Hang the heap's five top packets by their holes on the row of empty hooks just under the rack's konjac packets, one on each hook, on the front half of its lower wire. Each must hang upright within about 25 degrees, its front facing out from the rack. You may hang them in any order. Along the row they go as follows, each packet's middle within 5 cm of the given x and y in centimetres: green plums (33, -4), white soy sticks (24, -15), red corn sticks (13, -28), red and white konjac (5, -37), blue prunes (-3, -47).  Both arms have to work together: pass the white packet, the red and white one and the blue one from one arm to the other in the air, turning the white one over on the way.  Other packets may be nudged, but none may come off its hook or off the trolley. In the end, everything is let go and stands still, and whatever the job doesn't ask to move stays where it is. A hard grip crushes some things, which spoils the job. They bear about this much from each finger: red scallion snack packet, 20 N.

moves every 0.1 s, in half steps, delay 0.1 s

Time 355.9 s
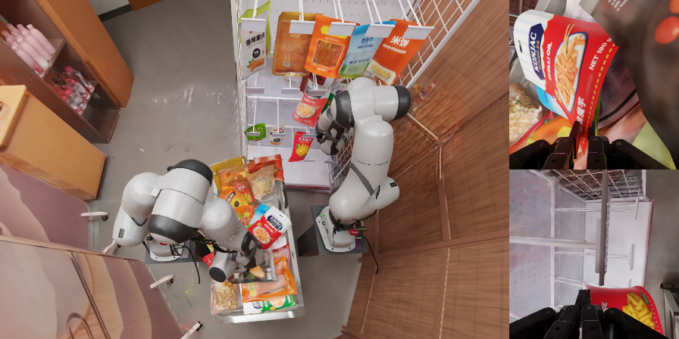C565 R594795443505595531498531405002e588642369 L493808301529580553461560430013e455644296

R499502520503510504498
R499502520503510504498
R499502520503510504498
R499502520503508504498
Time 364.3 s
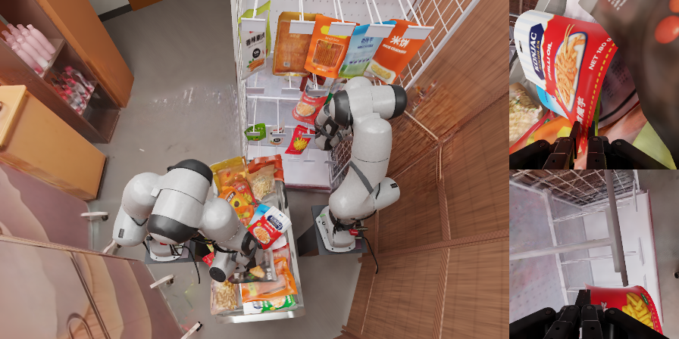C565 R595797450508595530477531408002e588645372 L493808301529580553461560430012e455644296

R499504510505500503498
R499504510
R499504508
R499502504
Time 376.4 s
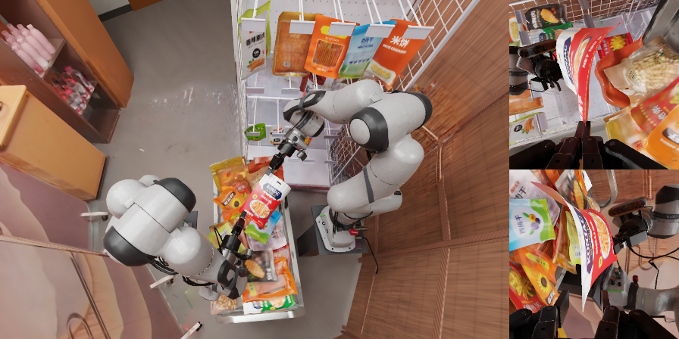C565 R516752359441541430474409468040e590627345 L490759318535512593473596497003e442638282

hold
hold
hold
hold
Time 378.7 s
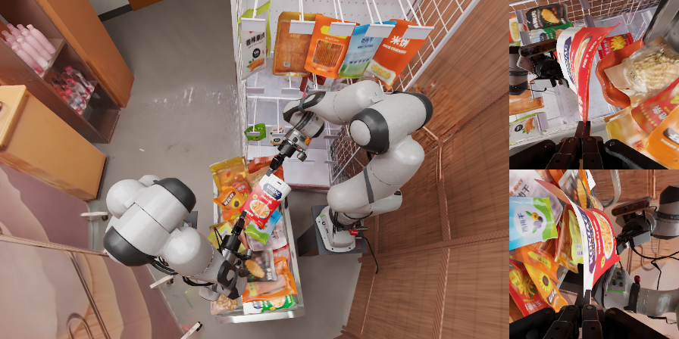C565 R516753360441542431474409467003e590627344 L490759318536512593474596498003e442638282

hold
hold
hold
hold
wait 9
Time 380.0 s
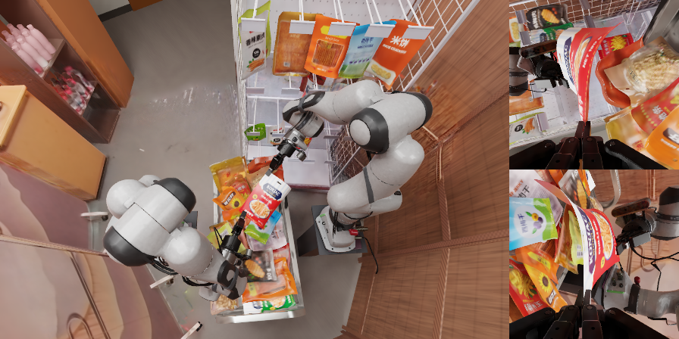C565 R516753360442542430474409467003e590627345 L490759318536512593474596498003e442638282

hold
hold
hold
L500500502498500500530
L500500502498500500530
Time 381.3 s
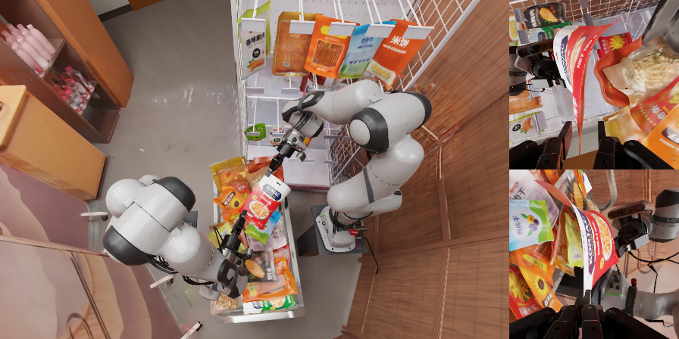C565 R516752358443541429475409468003e590627345 L490760318535513593474596496032e442637282

R501502506
hold
hold
hold
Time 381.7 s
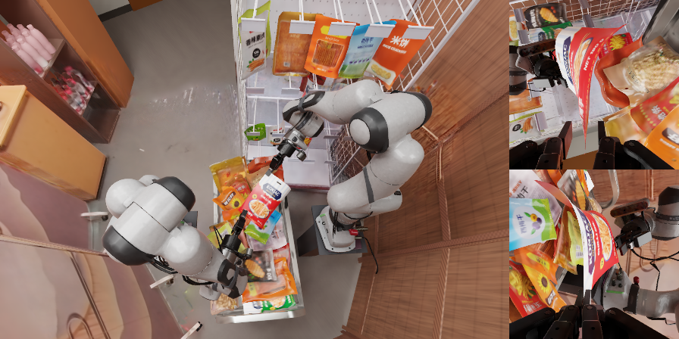C565 R516753360442541430474409468003e590627345 L490759318535513593474596496032e442637282

hold
L497498492
L496498488
L491496477
L485494468
R525490509512498498497 L480492458
R551480521524498497497 L476488455
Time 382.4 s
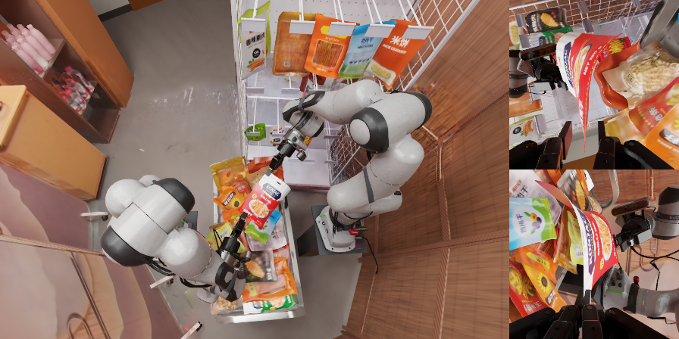C565 R516752360442542430474409467003e590627344 L490760315537514592473596496032e441637281

R569474529530496496497 L478486457
R589470530538494495497 L498504456497488496500
R601468529540492497497 L520522455493480495500
R596472519538492497497 L531534459491476493500
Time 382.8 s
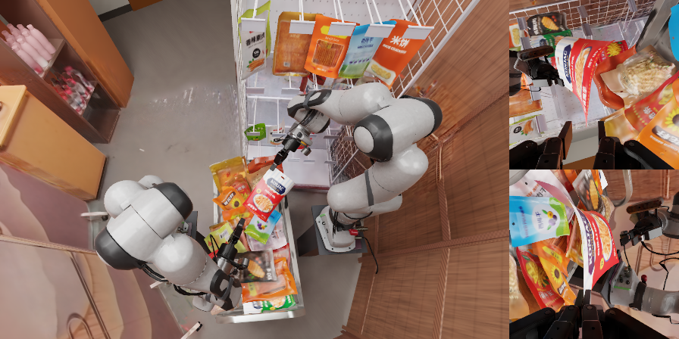C565 R522749366443551436472414457003e591624336 L489759308538516591474596494032e440637279

R593476517538490497497 L545554476487470494500
R589480516536488495497 L554572495485466494500
R589482518536488495497 L560584510481464495500
R590488526537488493497 L563594520479460495500
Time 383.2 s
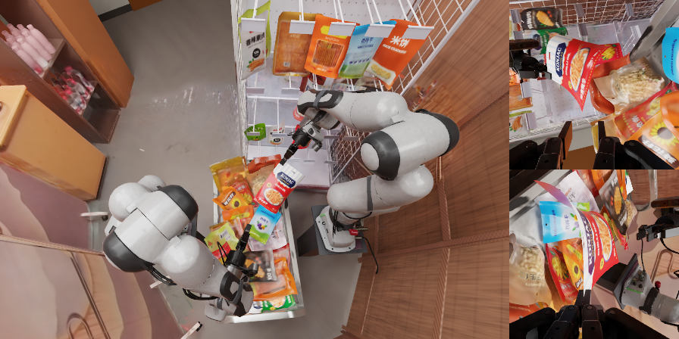C565 R534745371446563445471424442003e592622322 L496762303531521593480597485032e444640279

R591492532539488493497 L566596521477460493500
R587496530537488493497 L559590520479462493500
R588504536539486491497 L559590518479460491500
R591510542541484488497 L559592516477460491500
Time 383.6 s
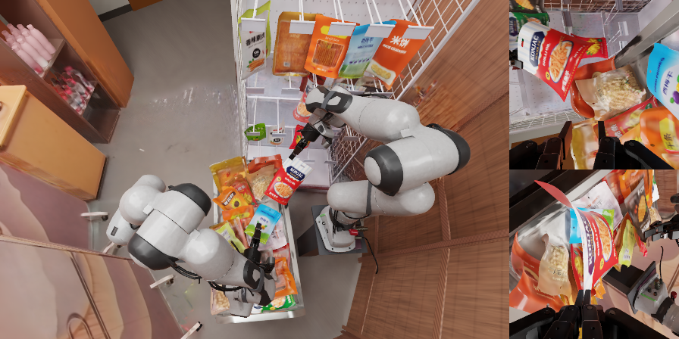C565 R546742378451575457470438427003e593622310 L508772306517532593488594469032e453646281

R580512535535484489497 L546582514479464493500
R578520540532484485497 L542580512479464493500
R579530546534482483497 L538580511477462493500
R570532541530484484497e487502492 L531572508479466495500
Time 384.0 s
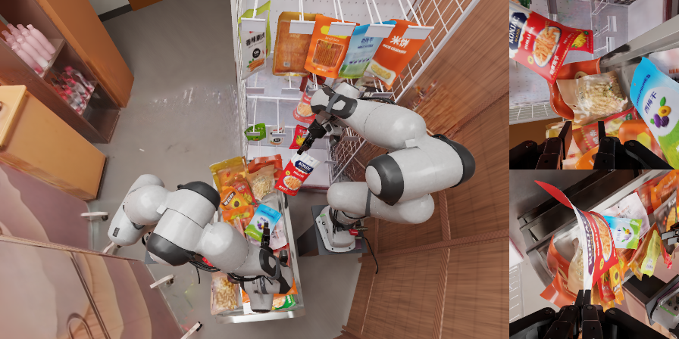C565 R554743384457584467469452418003e593622305 L516779307507542591496591459032e458651284

R565544544528482482497e487500510 L525566507479464493500
R561556548528480480497 L519564505477464495500
R557564549525480478497 L515560504477466495500
R547578548521480477497 L510556501477466495500
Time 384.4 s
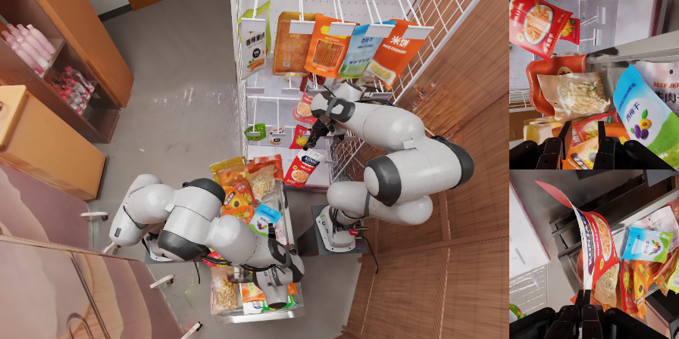C565 R562748392466591478469467411003e592622306 L521784307497552586505586449032e462654287

R541588547517480477497 L506554499477466495500
R535596548515478476497 L501552496477466495500
R531602546513478478497 L499550494475464495500
R526606543513480478497 L497550492475464497500
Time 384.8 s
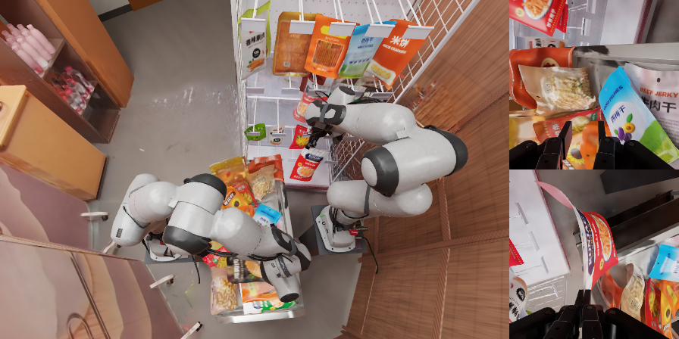C565 R568758399478597487471480406003e591622313 L524788307489561578515579440032e463654291

R522606541511484480497 L497548490475464497500
R523608537514484484497 L501548492475464497500
R527606535516484486497 L505550493473464498500
R529606532519484489497 L509552495474464500500
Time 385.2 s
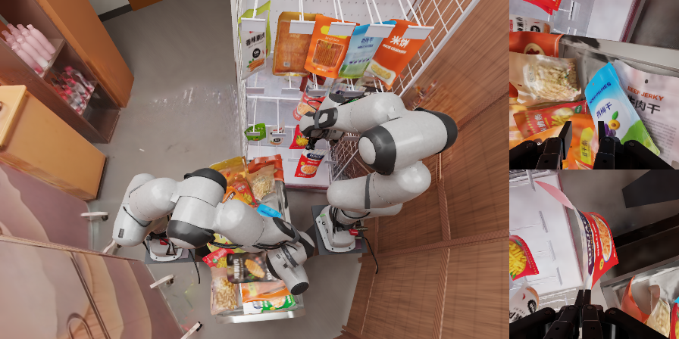C565 R571771406488599494476491403003e592622328 L525790305482571568526570434032e464654295

R538602527523484493497 L522560501474464500500
R546598524528484498497 L533568508472464502500
R549588518526484500497 L540572509474466504500
R557580516529482504497 L527564506480474505500
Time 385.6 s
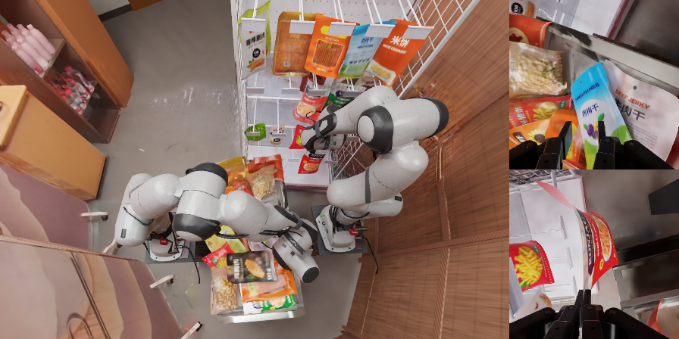C565 R578785412492599509479507402003e597627345 L530793306474580555540560431032e466656300

R559570516531480506497 L512554500487484506500
R557560516529480506497 L501546494491490507500
R543548516523480507497 L492538489493494507500
R525536521519482507497 L493534491495494507500
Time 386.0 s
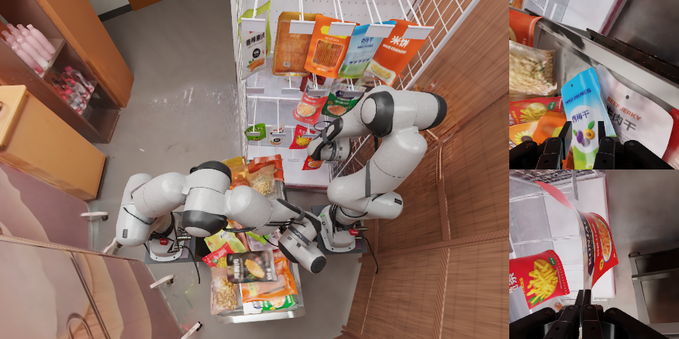C565 R587792414490597521482519403003e604632356 L533796307472582551543558431032e469660302

R513526522517482508497 L491532495495494507500
R506518525515484506497 L492528499495494507500
R501514524513484506497 L494520503497496506500
R497512525511486505497 L497510505
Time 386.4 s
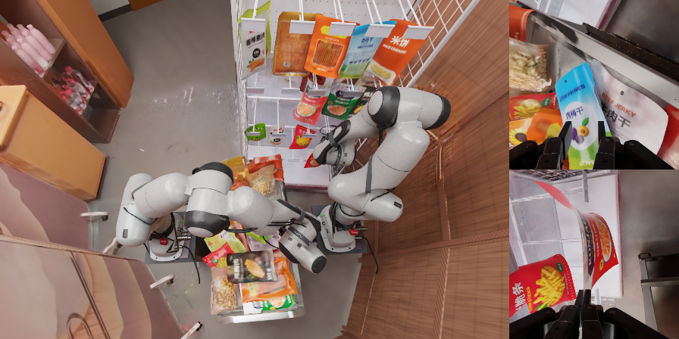C565 R592795417487595528484525405003e612637362 L532800306470582548544557430032e470662302

R497512523511486505497
R497512521511486505497 L500494500
R497512521511486505497 L498490498
R494510515508486503497 L496490499
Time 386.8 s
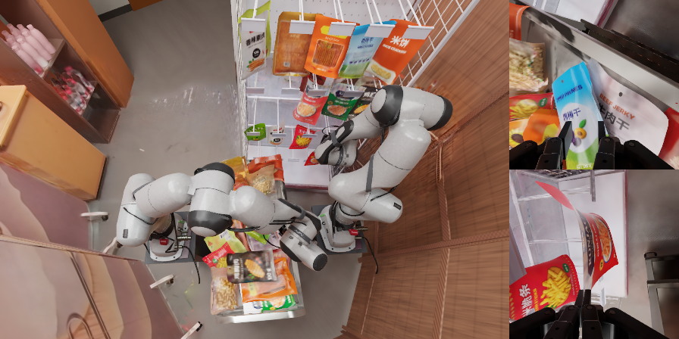C565 R594796419486594531485528405003e616639364 L532801306468582547544557430032e471664303

R491510511506486503497 L496494501
R489506508504486501497 L496494503
R487504506504488501497 L496496503
R487504506504488501497 L498496502
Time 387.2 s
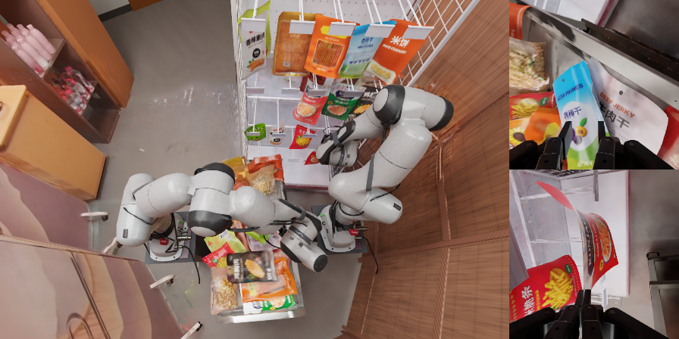C565 R595797420485594532485529406003e618641365 L532801306468582547543557430032e471663303

R486504504504488501497 L498496502
R488504504504490501497 L498496502
R494504503502494502497 L498496502
R496504503 L498496502
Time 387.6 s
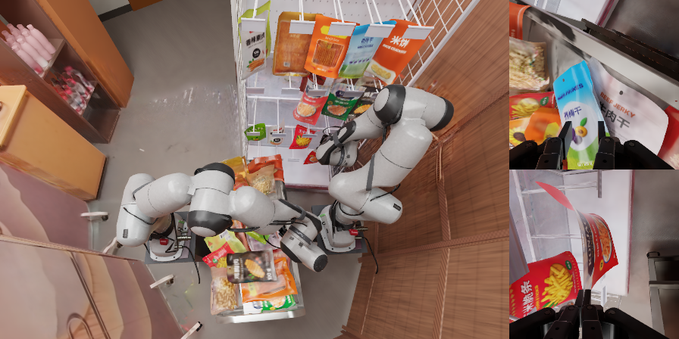C565 R593797421483593532489531405003e619641366 L532801306468582547543557430032e471663303

R498502502 L498496502
R500498500 L498496502
L498496502
L498498502
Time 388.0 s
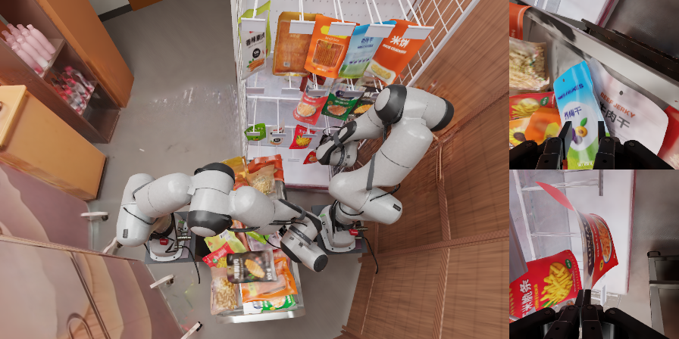C565 R593798421482593532490531405003e620642366 L532801306468582547543557430032e471663303

L496498503
L496500503
hold
hold
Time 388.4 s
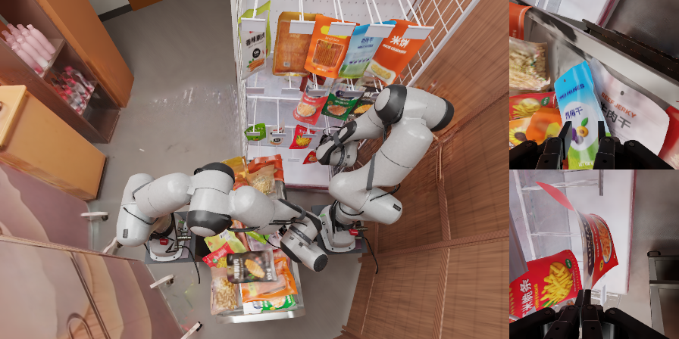C565 R593798421482593532490531405003e620642366 L532800306468582548543557430032e471663303

hold
hold
hold
hold
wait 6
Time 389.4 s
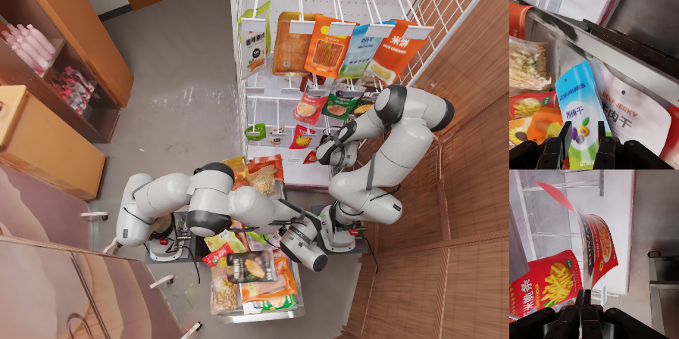C565 R593797421482593533490531406003e620642366 L531800306468582548543558430032e470663303

hold
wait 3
R498502514 L497528508506500501500
R498504529502502500497 L492556517513500504500
R500504542 L491576519515502504500
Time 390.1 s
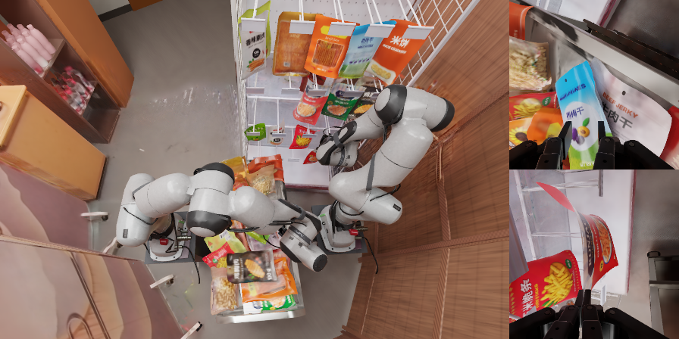C565 R593797421482593533490531406003e620642366 L531801307468581549543558431032e471664302

R499506553502504502497 L493592519517500504500
R498510557 L500592514512500502500
R496516557 L510586511510498501500
R494520557500504502497 L512574514506498499500
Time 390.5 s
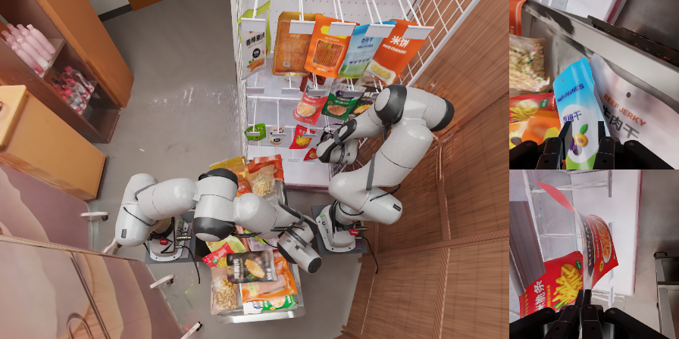C565 R594796426483592535489533406003e620642366 L527810310466577553540563434032e473669300

R492524558 L511562519506498497500
R493524553 L507550523
R497526549 L502542528
R498522545 L498536529
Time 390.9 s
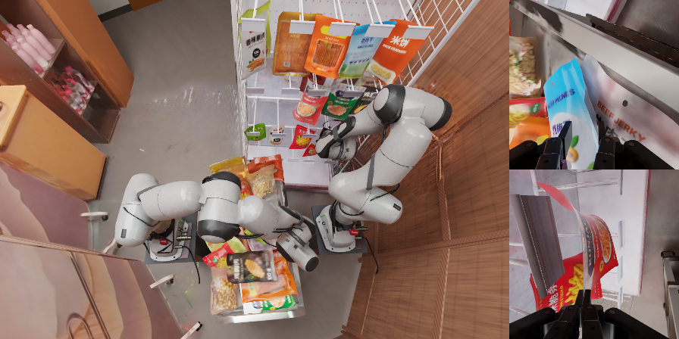C565 R594796433483592536488534407003e620643367 L527817313465577554539564434032e476674300

R500520540 L492534529
R499514535496502503497 L493530521
R498508531 L494526513
R495502525495500507497 L495522507
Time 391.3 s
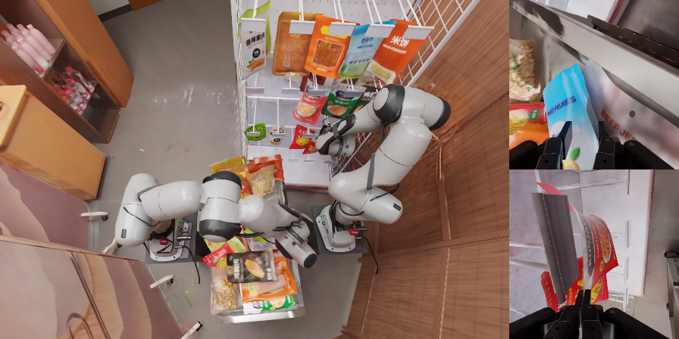C565 R594796437483592536487534407003e621644368 L526819316466577555540564435032e476675301

R497494519495500507497 L497520505
R500490514495500507497 L497518505
R502484512497500506497 L496518503
R501480510497498506497 L498514500
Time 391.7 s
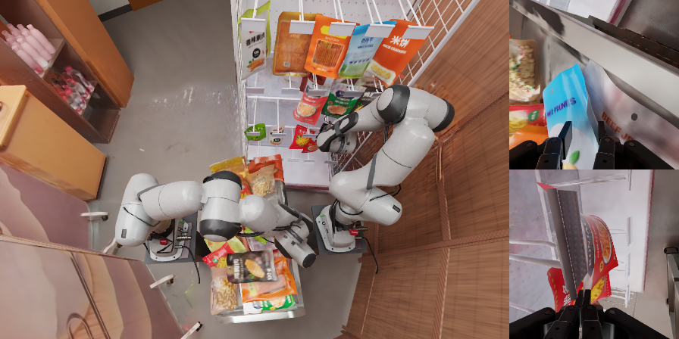C565 R594794439480592535486532406003e623643366 L526820317466576556540565435032e476675301

R499478510497498505497 L500512500
R501484508 L500510500
R499486508 L500510500
R497486506496500503497 L500510500
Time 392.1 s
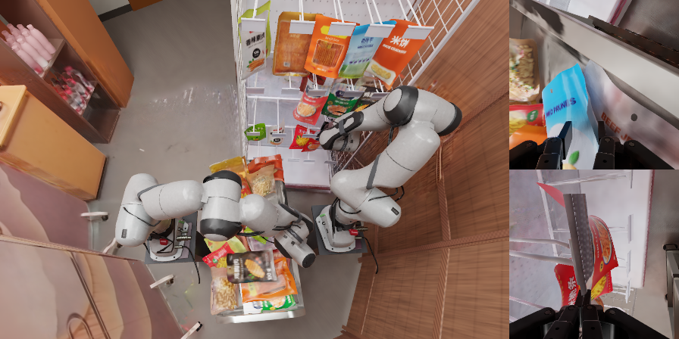C565 R594791439478591534487532406003e626642363 L526820317466576555541565436032e476676302

R497486505 L500510500
R499484504497500505497 L500510500
R501482504 L500510500
R500484502 L500510500
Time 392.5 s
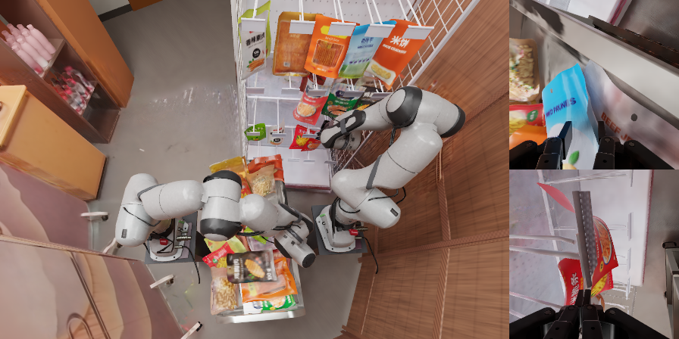C565 R594789440477591534486531406003e627641361 L526820317466576555541565436032e476676302

R500490502 L500510500
R498494500 L500510500
R496498501 L500510500
R496500501 L500510500
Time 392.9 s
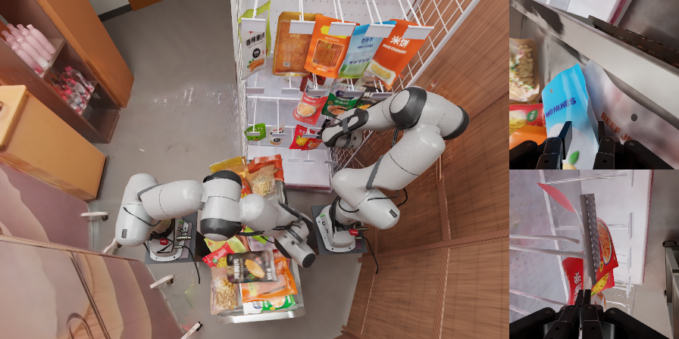C565 R594787440476591533486531406003e628640359 L526820317466576555541565436032e476676302

R496500501 L500510500
L500510500
L500510500
L500510500
L500510500
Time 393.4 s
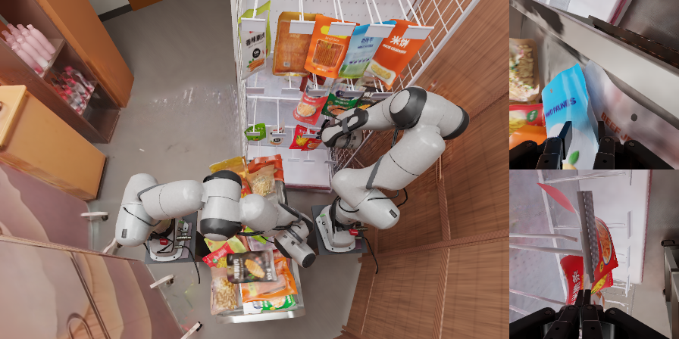C565 R594787440476591533486530406003e628640359 L526820317466576555541565436032e476676302

L500508500
L500508500
L500508500
L500508500
L500508500
L500508500
R499502504498500498497 L500508500498500500468
R499502506 L500508500498500500468
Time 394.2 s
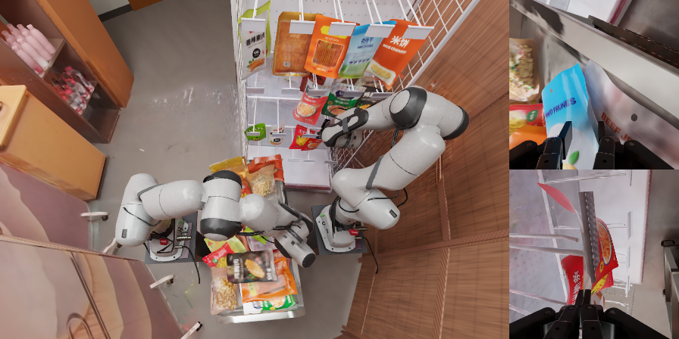C565 R594787440476592533486530406003e628640359 L526820317467576555541565436031e476676302

R499502506 L500508500500500500470
R499502504 L496508503500498502477
R501504506 L496506503500498502477
R499506510 L496506503500498502478
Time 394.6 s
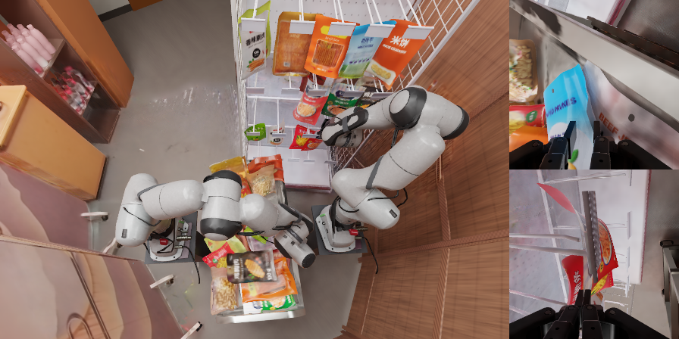C565 R594787440476592532486529405003e627640359 L526821317467577555541564435023e476676302

R500508514 L496506503
R500508518 L496506503
R501510522501498496497 L496506503
R502514526503498495497 L496506503
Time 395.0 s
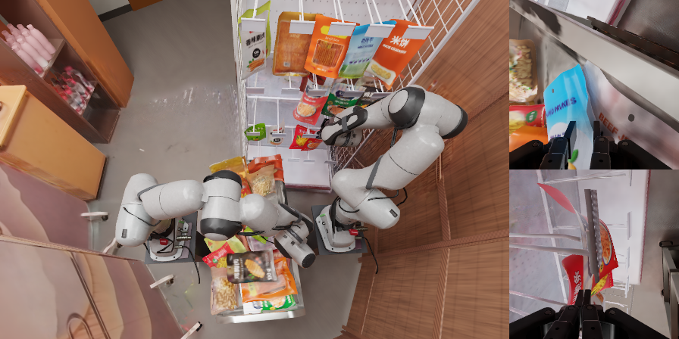C565 R594788441477592531487529405003e627640360 L526821317467577555541564435023e476676302

R501512524503498495497 L496506503
R502512526505498495497 L496506503
R502514528507496495497 L496506503
R502512528510498497497 L496506503
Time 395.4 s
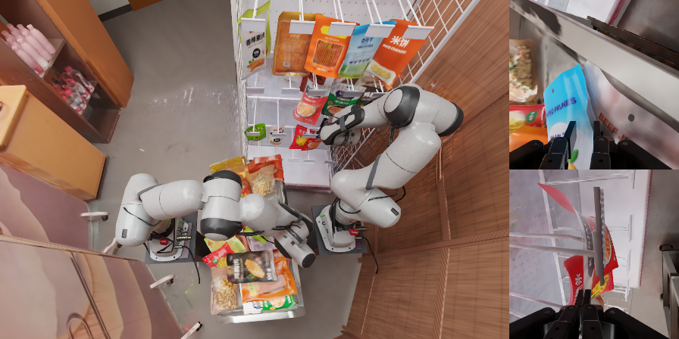C565 R594789442479593530489529405003e624640362 L526821317467577555541564435023e476676302

R502514530510496497497 L496506503
R502516532512496496497 L496506503
R502514532512496496497 L496506503
R503516534513494494497 L496506503
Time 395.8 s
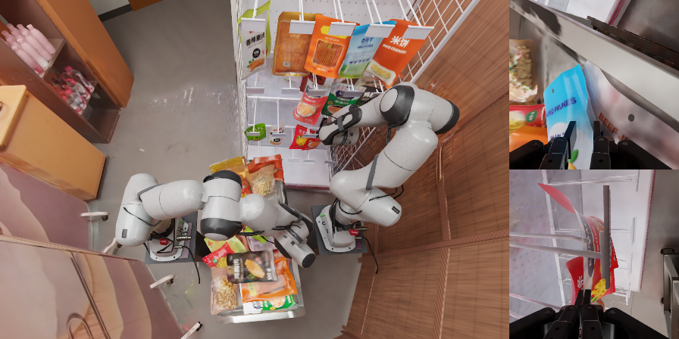C565 R594790444480593531491530405003e622641364 L526821317467577555541564435023e476676302

R503516536517492492497 L496506503
R503514534515492494497 L496506503
R503514536517490492497 L496506503
R503514540519488491497 L496506503
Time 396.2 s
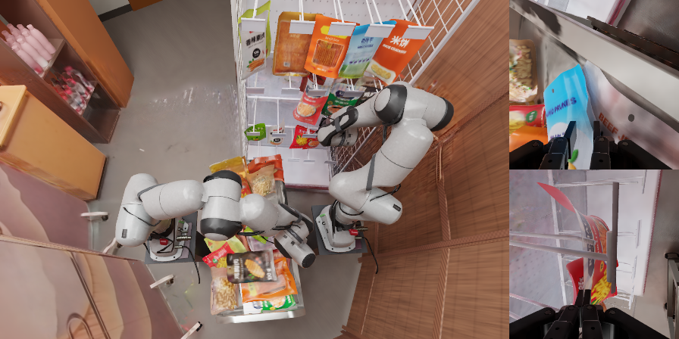C565 R594791445482593533493532406003e619642366 L526821317467577555541564435023e476676302

R503512540519488491497 L496506503
R503508538517490494497 L496506503
R505506536513492494497 L496506503
R508504527511494494497 L496506503
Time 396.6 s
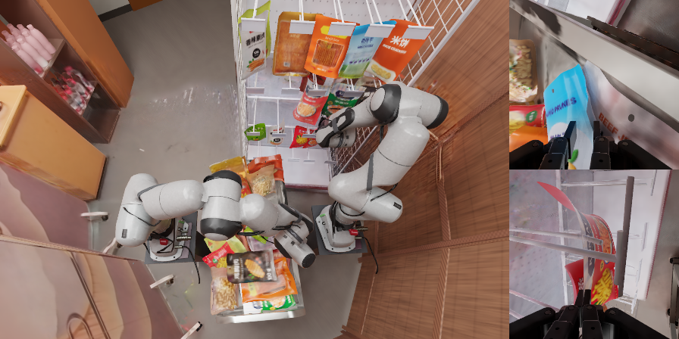C565 R593792447483592536496536407003e617643368 L526821317467577555541564435023e476676302

R509504521510496497497 L496506503
R511504519510496497497 L496506503
R508504515508496497497 L496506503
R508504511506496497497 L496506503
